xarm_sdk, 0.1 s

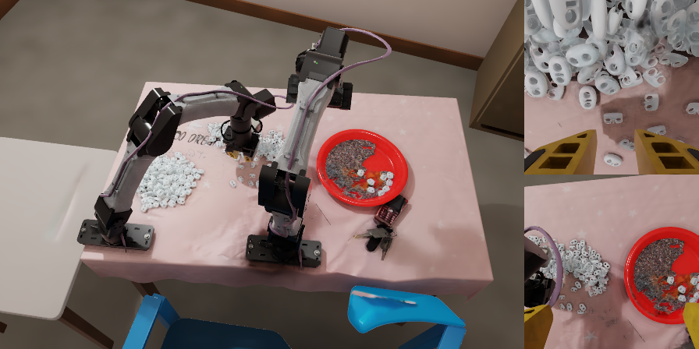R 280 -280 316, 48 -2 -88, -3 -100 0, 94. L 273 -83 40, -9 1 -100, -20 -98 1, 27. Camera -462 -222 1162, 52 6 -85, 10 -99 0
right.set_servo_cartesian([280.3, -279.7, 316.0, 179.7, -28.6, -1.6])
right.set_gripper_position(850)
left.set_servo_cartesian([272.8, -83.1, 40.4, 179.4, 4.9, -11.7])
left.set_gripper_position(243)

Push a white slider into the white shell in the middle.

left.set_servo_cartesian([272.0, -80.2, 30.7, 180.7, 5.7, -10.7])
left.set_gripper_position(233)
